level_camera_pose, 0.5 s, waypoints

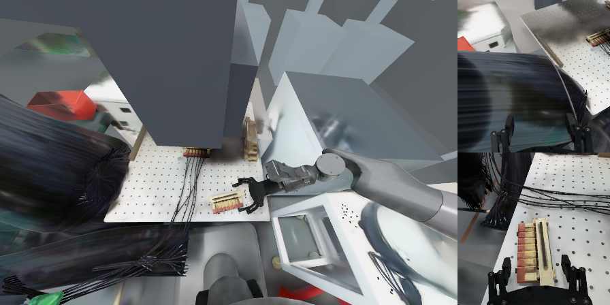R 81 419 93, -85 49 -20, -23 0 97, 69. L -498 223 30, 32 58 75, 92 1 -40, 70. Camera 453, 9 85 52, 99 -11 0
R520605273415549480477500597069 L376556257532558575592501460070

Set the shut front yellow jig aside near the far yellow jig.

R515608271416551480476500597070
